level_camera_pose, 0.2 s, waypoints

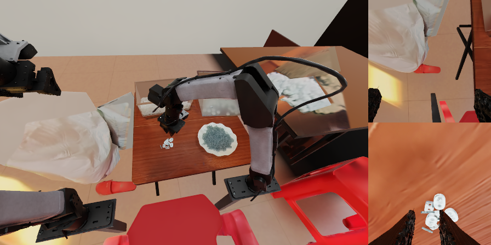R -28 531 377, -8 100 3, 83 8 -55, 27. L -384 271 310, -6 90 43, 99 -1 16, 94. Camera 577, 5 77 64, 100 -7 0
R493633344492600503583508445027 L404568328494590543599499516094

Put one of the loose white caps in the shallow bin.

R494635342495600502584505446027
